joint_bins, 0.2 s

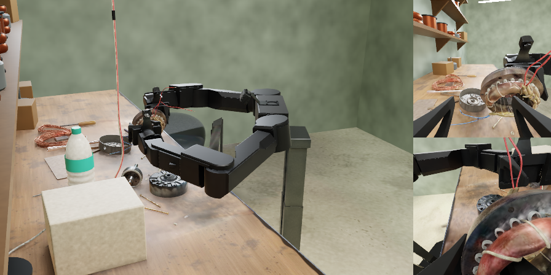R joints -88 24 82 -72 -107 63 38, 537 42 180, -37 89 -28, 93 37 -7, 35. L joints 81 -60 -81 96 88 -29 8, 600 166 211, 43 -88 20, -90 -44 2, 72. Torso joints 40. Base. Camera 256 1788 756, 6 -94 -34, -100 -6 0

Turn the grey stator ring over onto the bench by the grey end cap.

145 129 109 128 134 131 103 0 128 128 128 129 128 128 128 187 128 128 128 128
